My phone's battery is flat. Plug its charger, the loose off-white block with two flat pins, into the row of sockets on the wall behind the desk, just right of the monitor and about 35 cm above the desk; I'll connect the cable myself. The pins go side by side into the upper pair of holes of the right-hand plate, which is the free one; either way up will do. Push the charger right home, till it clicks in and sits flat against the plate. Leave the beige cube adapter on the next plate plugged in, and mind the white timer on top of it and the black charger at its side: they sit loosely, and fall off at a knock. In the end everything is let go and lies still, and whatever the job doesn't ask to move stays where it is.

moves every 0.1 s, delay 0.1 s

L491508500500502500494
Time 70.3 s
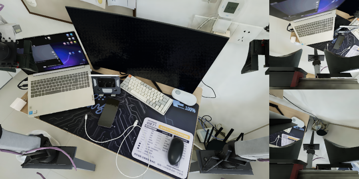C558 R612610339501588547600501495087 L388610343502586550600499499087

L481517501500503500494
L473523502500506500491
L472523501501509500494
L474520502502511500500
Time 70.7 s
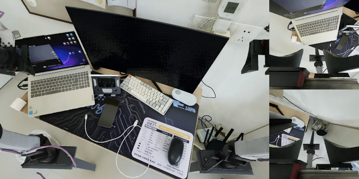C558 R612610339501588547600501495087 L381617344501588547600499500078

L475522501503512500494
L475524500503512500495
L477525499503512499500
L477525499504512499494
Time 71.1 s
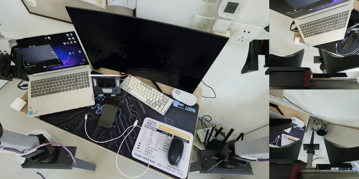C558 R612610339501588547600501495087 L369627343504589546600499494071

L476526500504512499494
L478527499503511499500
L477528501503511499494
L475529502503511499494
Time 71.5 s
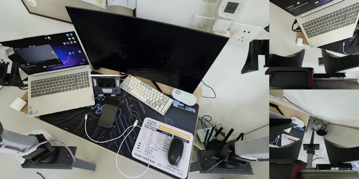C558 R612610339501588547600501495087 L360636341507588547599499487063

L475528503504511499500
L475528504504511499500
L474528505504512499500
L475527506504511499500
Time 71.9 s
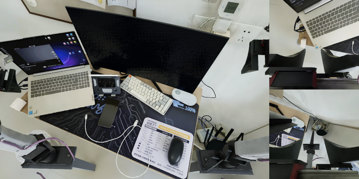C558 R612610339501588547600501495087 L352645341510588547598499482060

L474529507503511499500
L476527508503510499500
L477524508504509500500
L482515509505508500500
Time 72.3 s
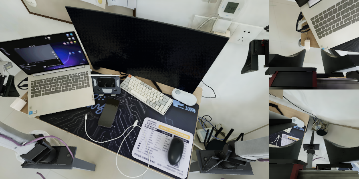C558 R612610339501588547600501495087 L343655342514588545597497475060

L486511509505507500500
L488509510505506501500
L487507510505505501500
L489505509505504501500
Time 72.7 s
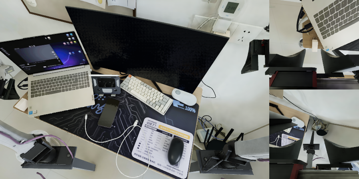C558 R612610339501588547600501495087 L339661342517588544595497470060

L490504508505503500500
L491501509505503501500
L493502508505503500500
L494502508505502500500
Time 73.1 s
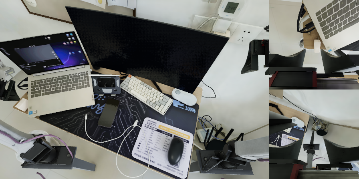C558 R612610339501588547600501495087 L338664342518588543595497468060

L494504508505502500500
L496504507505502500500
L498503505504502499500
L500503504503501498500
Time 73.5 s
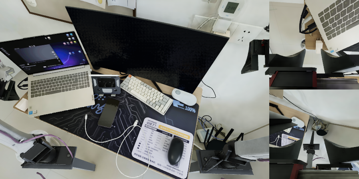C558 R612610339501588547600501495087 L336665344516588545595499467060

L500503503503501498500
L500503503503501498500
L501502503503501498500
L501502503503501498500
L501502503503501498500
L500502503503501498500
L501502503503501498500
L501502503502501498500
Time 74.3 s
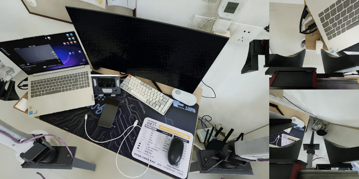C558 R612610339501588547600501495087 L336665344517588545595499467060

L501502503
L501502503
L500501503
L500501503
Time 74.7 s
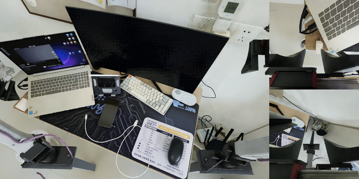C558 R612610339501588547600501495087 L336665344517587545594498467060

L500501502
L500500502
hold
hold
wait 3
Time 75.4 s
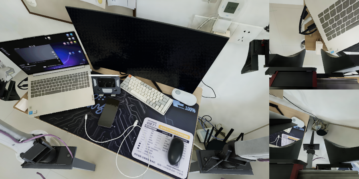C558 R612610339501588547600501495087 L336665344518587546594498467060

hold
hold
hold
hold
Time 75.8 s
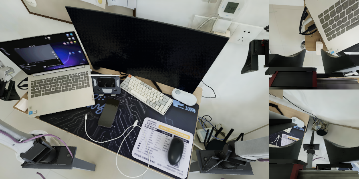C558 R612610339501588547600501495087 L336665345518586547594498466060

L505502497500500500482
L510503495500501500482
L512502494500501500491
L510496497
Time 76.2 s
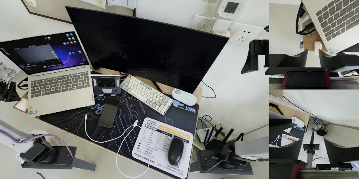C558 R612610339501588547600501495087 L338669343520587545594496466043

L507490500503501503500
L507487500503501504500
L507487500503501504500
L509488500503501503500
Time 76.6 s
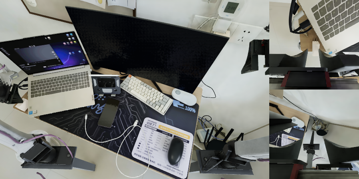C558 R612610339501588547600501495087 L340670341521587545594495466043

L509489500502501503500
L506488501502501503500
L504487503503501503500
L503487504503501503500
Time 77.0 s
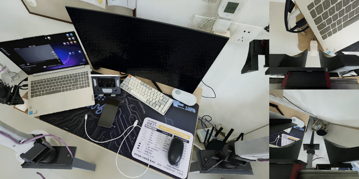C558 R612610339501588547600501495087 L342671340521587545594495466043

L503487504503501503500
L502487504502501503500
L502487504502501504500
L502487504502501504500
L502487504502501503500
L502487504502501504500
L502487504502501504500
L502487504502501504500
L502488504502500503500
L502488504502500503500
L501490503502500503500
L501492502
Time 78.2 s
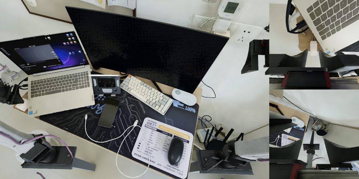C558 R612610339501588547600501495087 L342669341520587546594496466043

L502493501
L502493501
L502493501
L501493502
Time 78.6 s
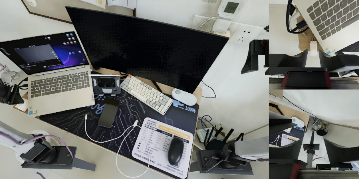C558 R612610339501588547600501495087 L342669341520586546594497466043

L501493502
L501493502
L501493502
L501493502
L501494501
L501495501
L501495501
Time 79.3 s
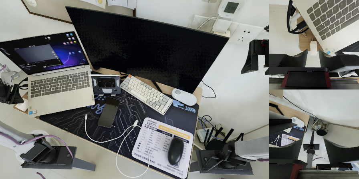C558 R612610339501588547600501495087 L342669341520586547594498465043

L501495501
L501503502
L501509502
L502514500
L503513498
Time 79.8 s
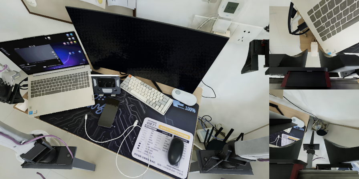C558 R612610339501588547600501495087 L342669342518586548594500465043

L502513498
L501513499
L501513499
L501514498498499498500
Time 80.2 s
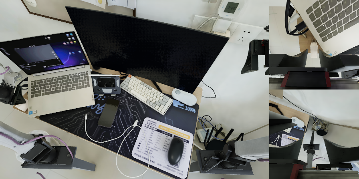C558 R612610339501588547600501495087 L342672342517586549594501465043

L502515498497499498500
L502516497497499498500
L502515497497499497500
L502513497497499497500
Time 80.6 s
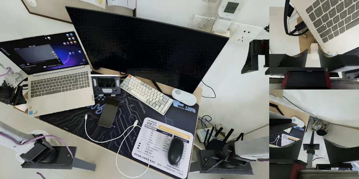C558 R612610339501588547600501495087 L342673342517585549594502465043

L501512497497499497500
L501512497497499497500
L501512497497499497500
L501512497497499497500
L501512497497499497500
L501509497497499498500
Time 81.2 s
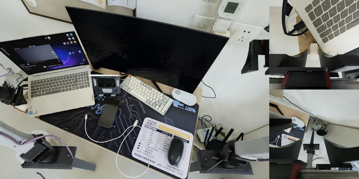C558 R612610339501588547600501495087 L342675342518586549594501465043

L501505498
L500502499
hold
hold
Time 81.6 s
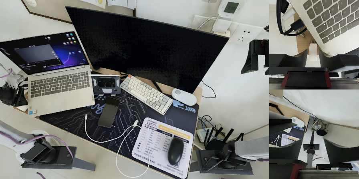C558 R612610339501588547600501495087 L343676342519586548594499466043

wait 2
L499501499499500500460
L499501500499500500460
L499501500500500500472
L500501500500500500472
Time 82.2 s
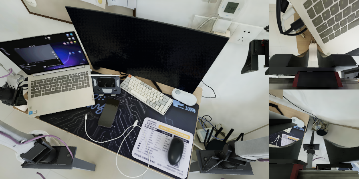C558 R612610339501588547600501495087 L343676341518586547594499466029

L500501500500500500472
R489500492502501503500 L498492498
R478500483505503507500 L495484496
R466496479508504509493 L493474493500497498490
R458489477511505510493 L488465494502495498490
R456488478510506511500 L481458496505493499490
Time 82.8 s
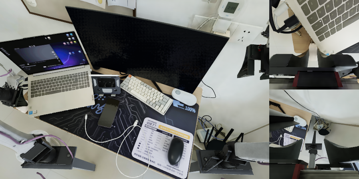C558 R605612334498587549600506493083 L345675338523587543594492467029

R470493486506506509500 L483464501507494501490
R472494489505508509500 L489466502508493499490
R469495489506508509500 L496465501508491496490
R462494485507509511500 L497460500508489494490
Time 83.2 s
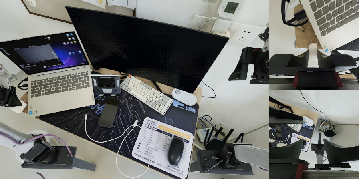C558 R593610329492583555598515492081 L343670336524587544596487474029

R476492488507509508500 L495463503509492497490
R476493490506511510493 L499463506509491496490
R471495491506511511493 L504464505509491494490
R464496489507511513500 L508462504509489492490
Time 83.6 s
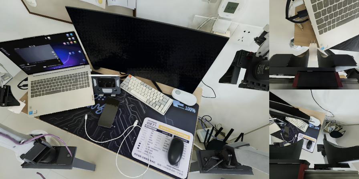C558 R580609325485578561596526490074 L345665334528584547596477484029

R464495490508512515500 L512461507509489492490
R465496493508514516500 L517460509509488490490
R468497495506515516500 L520461510509489490490
R468500498506515516500 L526463511508490489490
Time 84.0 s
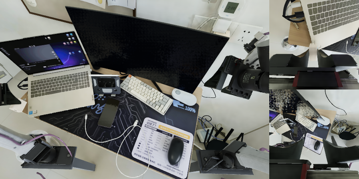C558 R566609321477571566592539490074 L349660333531580551594468493029

R467500501506514516500 L533465511508491487490
R466501502506514516500 L540467511507492485490
R481498503505512512500 L532475509506495488490
R480500504504511511500 L534476508505495488490
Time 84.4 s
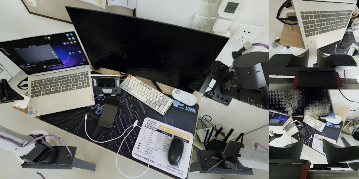C558 R553611319472564571584553486074 L357653336535575557590457500029

R473501505505510511500 L539477508504496487490
R464504503506509512500 L546474509505496485490
R477504503504508508500 L534476508505496489490
R478503504504508507500 L534477507505496489490
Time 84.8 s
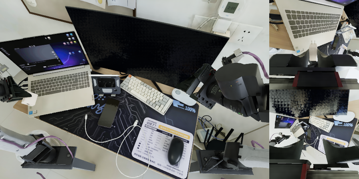C558 R542612319469558575576563484074 L368650337542570557584447503029

R472499505505508509500 L538478507505496488490
R463503504506507510500 L546477507505497486490
R476505503504507506500 L534478506505497489490
R478503503504507506500 L534478505505497488490
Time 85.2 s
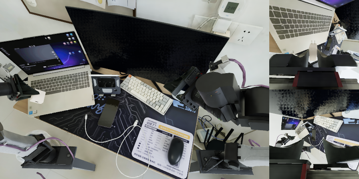C558 R530614320467552579570570483074 L379647339547565559579439505029

R472498504506507509500 L538479504504497487490
R463500504506507510500 L547477503504498484490
R477504503504506505500 L535478503504498487490
R477503503504506505500 L535478502503498485490
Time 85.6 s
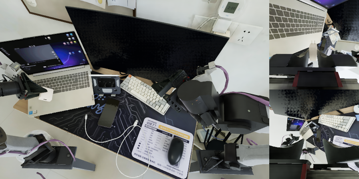C558 R519615320465545582562576484074 L390645340552560561572431506029

R471498503505506508500 L538479501503498484490
R462499503506506509500 L546477500503498481490
R474499502504505506500 L535477498503498485490
R475494502505506507500 L533476497501498483490
